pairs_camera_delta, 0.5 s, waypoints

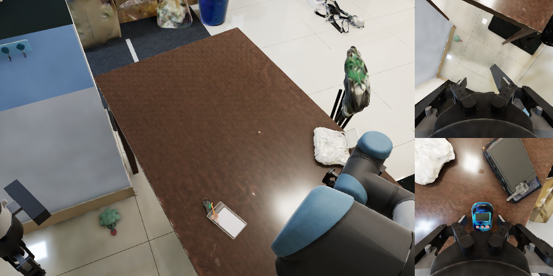R 409 192 1036, 1 61 79, 67 58 -46, 76. L -355 239 657, -2 63 78, 77 50 -39, 85. Camera 967, 0 -61 -79

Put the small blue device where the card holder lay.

R: position x=+1 y=+1 z=+1 rotation rx=-0.2 ry=+0.0 rz=+0.1 grip=-40
